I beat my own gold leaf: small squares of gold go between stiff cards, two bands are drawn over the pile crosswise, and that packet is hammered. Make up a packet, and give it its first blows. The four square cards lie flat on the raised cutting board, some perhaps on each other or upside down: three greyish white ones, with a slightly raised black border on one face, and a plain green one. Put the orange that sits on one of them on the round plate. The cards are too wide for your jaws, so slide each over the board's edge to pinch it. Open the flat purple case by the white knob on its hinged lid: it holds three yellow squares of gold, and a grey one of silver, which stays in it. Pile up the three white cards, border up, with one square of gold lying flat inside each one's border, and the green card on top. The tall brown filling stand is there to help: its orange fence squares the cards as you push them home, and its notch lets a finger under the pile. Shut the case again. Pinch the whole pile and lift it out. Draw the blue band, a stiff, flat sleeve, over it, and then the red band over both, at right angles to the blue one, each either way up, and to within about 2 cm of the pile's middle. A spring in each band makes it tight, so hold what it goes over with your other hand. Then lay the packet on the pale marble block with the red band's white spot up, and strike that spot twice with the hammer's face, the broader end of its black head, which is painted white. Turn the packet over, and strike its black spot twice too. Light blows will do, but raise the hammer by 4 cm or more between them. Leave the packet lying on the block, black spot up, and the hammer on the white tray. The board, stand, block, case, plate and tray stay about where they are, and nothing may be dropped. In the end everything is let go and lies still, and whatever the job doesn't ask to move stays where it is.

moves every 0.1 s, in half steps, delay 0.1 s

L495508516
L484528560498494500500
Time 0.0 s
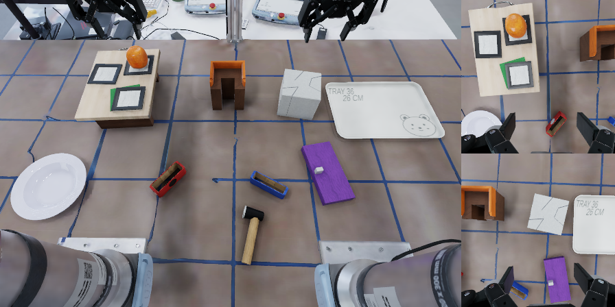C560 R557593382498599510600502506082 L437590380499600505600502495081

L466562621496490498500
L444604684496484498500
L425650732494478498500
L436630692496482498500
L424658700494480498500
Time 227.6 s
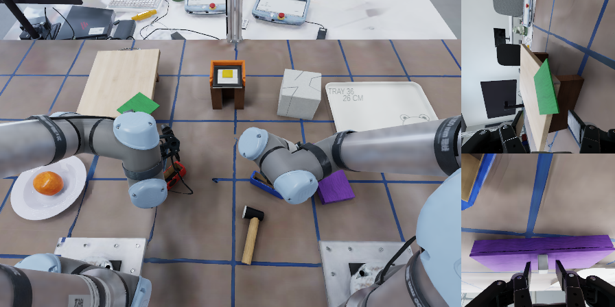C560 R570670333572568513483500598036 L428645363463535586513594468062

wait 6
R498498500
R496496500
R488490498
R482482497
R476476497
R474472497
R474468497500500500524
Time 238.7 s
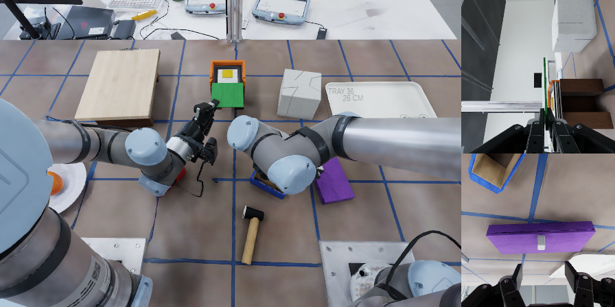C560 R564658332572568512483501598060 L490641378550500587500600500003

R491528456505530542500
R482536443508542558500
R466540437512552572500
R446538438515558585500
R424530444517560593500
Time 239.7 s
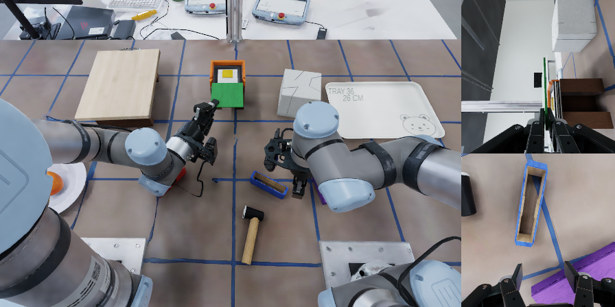C560 R548664319509599503533494594060 L490641378550500587500600500003

R402446507525532579500
R420448507522524565500
R442456506517516547500
R462470505511510530500
R478482503505506518500
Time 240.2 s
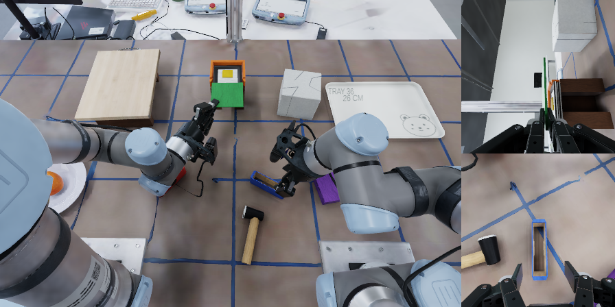C560 R535657320473595517549498587060 L490640378550500587500600500003

R490490502502504508500
R496496500
hold
hold
hold
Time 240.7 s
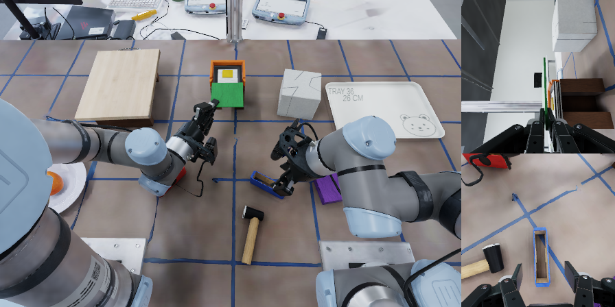C560 R533655320468593519551500586060 L490640378550500587500600500003

L500502502
L502506504
L502512510
L502520514
L501526520
L499528524
L499528528
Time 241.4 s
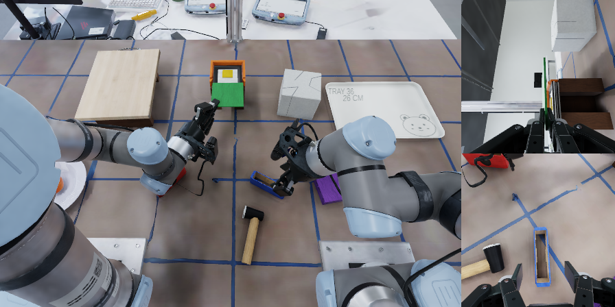C560 R533655320468593519551500586060 L490642379550500587500600500003

L499526530
L499520534
L499516536
L499510540
L501508540
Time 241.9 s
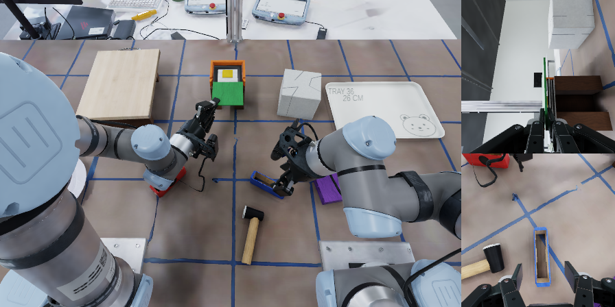C560 R533655320468593519551500586060 L490645384550500587500600500003

L501506542
L501506542
L499506542
L499506542
L499506542
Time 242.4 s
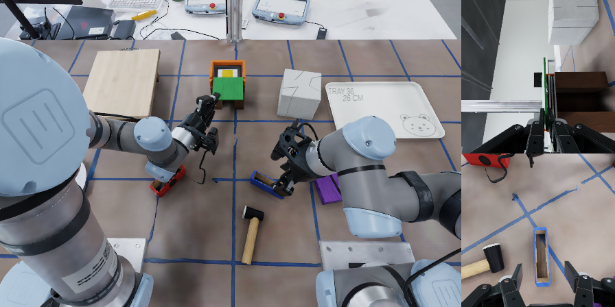C560 R533655320469593519551500586060 L490646390550500587500600500003

L499506542
L501506540
L501508538
L499508532
L499510526
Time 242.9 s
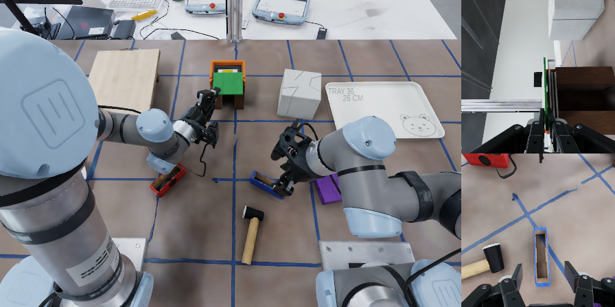C560 R533655320469593519551500586060 L490646396550500587500600500003

L499508518
L500508514
L500506508
L500506504
L500506502498500500521
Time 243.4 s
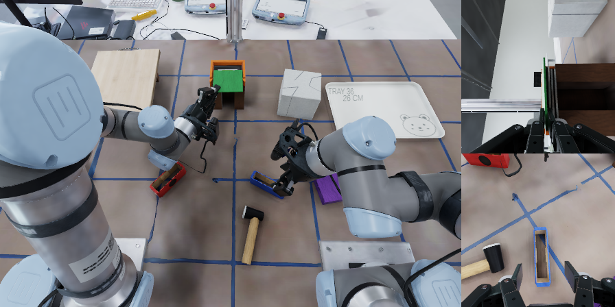C560 R533655320469593519551500586060 L490647399550500587500600500003

L500506500498500500521
L498504500498500500521
L498504500498500500521
L498502500500500500512
hold
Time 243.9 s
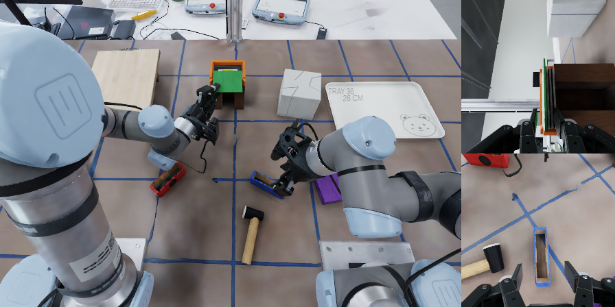C560 R533655320469593519551500586060 L490647399550501587500600499024

hold
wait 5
L500500496
L500500494
L501498484
L501498476
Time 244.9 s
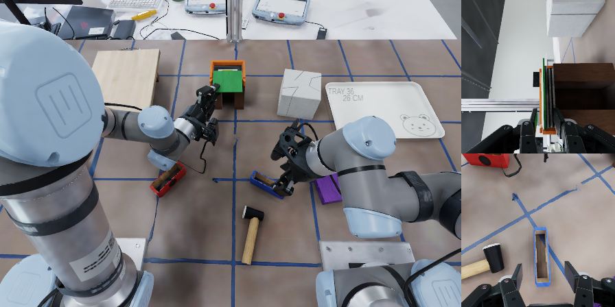C560 R533655320469593519551500586060 L490648399550500587500600499024

L501496468
L501494464
L503494462500498500479
L503496462500496500479
L511498470500482500479
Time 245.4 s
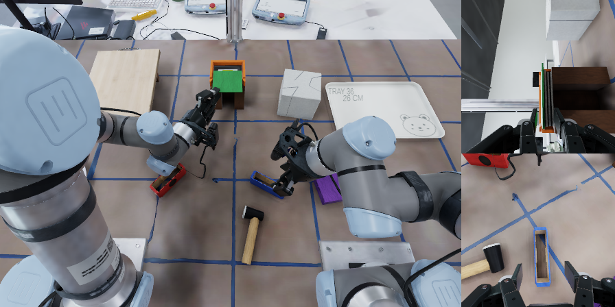C560 R533655320469593519551500586060 L490648394550501587500600499024

L519500481500468500490
L526502489500454500488
L530504495500446500500
L532508497500440500500
L534510499500438500500
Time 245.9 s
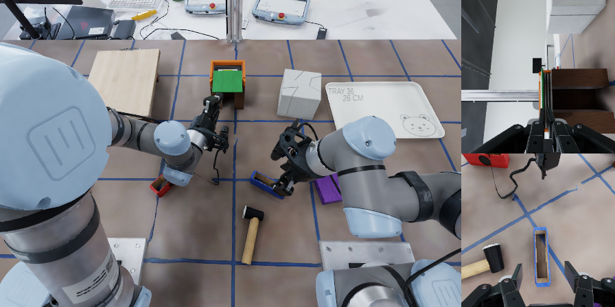C560 R533655320469593519551500586060 L493648392534501594500600499002

L532510501500442500498
L530508503500448500498
L524506509500462500498
L518504515500474500498
L511502522500486500498
